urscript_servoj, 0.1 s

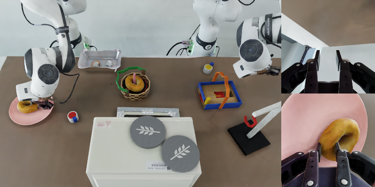R joints 16 12 -15 -127 -30 122 44, 485 -489 23, -20 -46 -86, -33 -80 50, 29. L joints -31 -4 23 -125 36 92 20, 409 547 177, -38 60 -70, -65 -72 -26, 34. Camera 1059 -40 887, -59 4 -80, 2 100 3
servoj([0.2803, 0.2032, -0.2674, -2.2193, -0.5178, 2.1242, 0.7696]) # right
rq_move(172) # right
servoj([-0.5358, -0.0724, 0.4029, -2.1869, 0.6357, 1.6075, 0.3564]) # left
rq_move(155) # left

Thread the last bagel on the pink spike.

servoj([0.2873, 0.1273, -0.2616, -2.1961, -0.5080, 2.0281, 0.7356]) # right
rq_move(255) # right
rq_move(157) # left
